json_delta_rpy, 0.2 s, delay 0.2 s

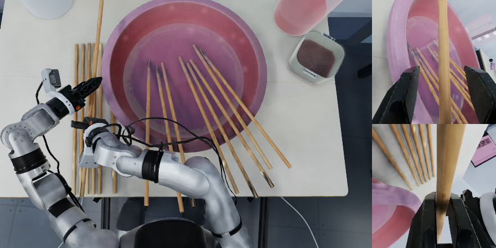R 307 205 194, 54 46 -71, -1 84 54, 10. L 407 194 208, 72 -60 -33, -15 -60 78, 46. Camera 155 4 859, 21 -7 -97, -1 -100 7

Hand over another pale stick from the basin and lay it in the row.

{"right": {"position": {"x": 0.0, "y": 0.0, "z": -0.5}, "grip": 0.00}, "left": {"position": {"x": -0.1, "y": -0.4, "z": 0.3}, "rotation": {"roll": -0.1, "pitch": -0.3, "yaw": 0.0}, "grip": 0.00}}
